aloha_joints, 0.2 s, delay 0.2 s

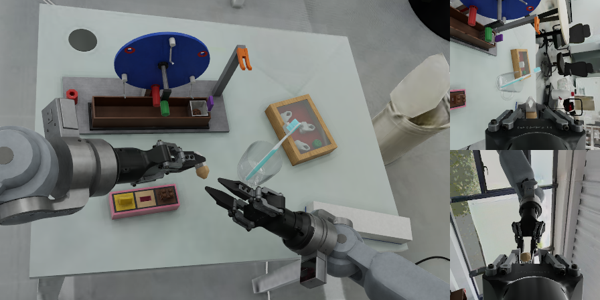R joints -49 38 -30 92 -52 35 48, 400 -38 219, 33 88 34, 7 -38 92, 31. L joints 44 -39 5 -110 -143 38 -32, 444 -7 224, 24 -86 -45, 0 -46 89, 18. Camera 161 195 880, 40 -33 -86, -13 -94 31
[0.766, -0.688, 0.081, -1.916, -2.501, 0.667, -0.560, 0.18, -0.852, 0.668, -0.529, 1.600, -0.905, 0.612, 0.834, 0.30]

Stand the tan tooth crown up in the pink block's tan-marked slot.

[0.673, -0.575, 0.232, -1.853, -2.622, 0.723, -0.383, 0.03, -0.816, 0.656, -0.578, 1.595, -0.896, 0.597, 0.849, 0.31]
